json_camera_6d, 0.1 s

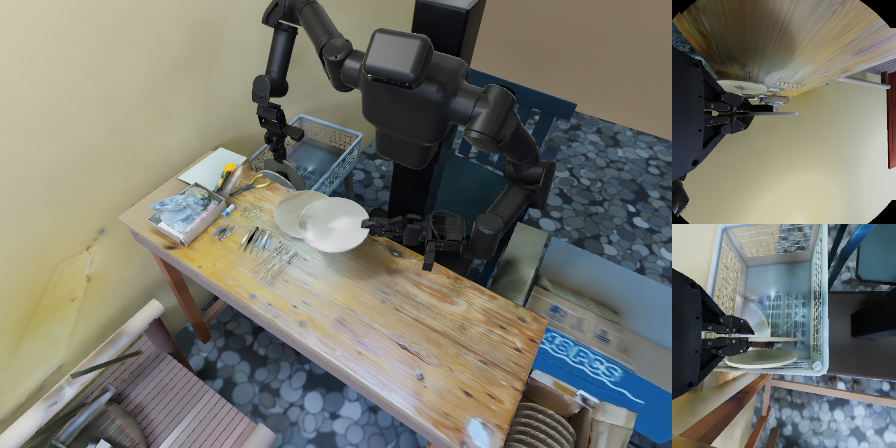R -226 -256 1713, 6 57 82, -49 73 -48, 7. L 83 6 1186, -99 -9 8, -1 -66 -75, 7. Camera 1343, 0 -66 -75
{"right": {"position": [-0.226, -0.256, 1.713], "rotation": [0.872, 0.367, -0.324, -0.486, 0.732, -0.478], "gripper": 0.007}, "left": {"position": [0.083, 0.006, 1.186], "rotation": [-0.119, 0.744, -0.657, -0.005, -0.662, -0.749], "gripper": 0.007}}

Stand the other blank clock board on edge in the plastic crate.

{"right": {"position": [-0.228, -0.251, 1.715], "rotation": [0.872, 0.366, -0.325, -0.485, 0.732, -0.478], "gripper": 0.000}, "left": {"position": [0.083, 0.006, 1.186], "rotation": [-0.120, 0.744, -0.657, -0.006, -0.663, -0.749], "gripper": 0.000}}
